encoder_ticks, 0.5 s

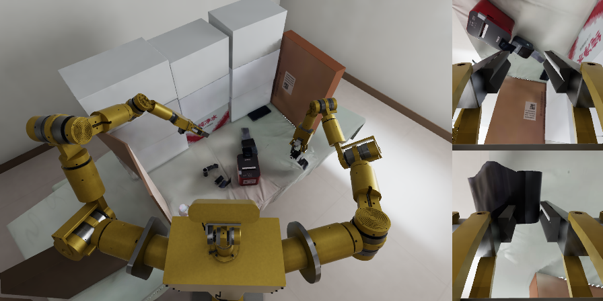R joints -20 59 55 -44 44 105 -127, 581 -392 101, 0 0 -100, 64 76 0, 28. L joints -67 82 94 -99 -32 -40 60, 536 123 347, 29 -49 -82, 74 66 -13, 44. Camera -193 -15 1255, 56 2 -83, 2 -100 -1
1822,2717,2678,1549,2543,3243,601,28,1280,2983,3123,925,1686,1591,2736,44

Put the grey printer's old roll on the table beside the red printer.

1822,2717,2678,1549,2543,3243,601,21,1268,3043,3156,889,1631,1583,2467,45
